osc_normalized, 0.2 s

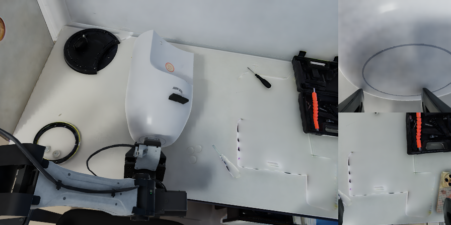R 274 -444 312, 46 0 -89, -2 -100 -1, 98. L 208 29 76, 91 11 -40, 10 -99 -4, 57. Camera -9 2 720, 47 -3 -88, 14 -98 11

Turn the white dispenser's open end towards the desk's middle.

[0.000, 0.000, 0.000, 0.000, 0.000, 0.000, -0.92, 0.012, 0.006, 0.006, -0.004, -0.013, 0.009, -0.14]
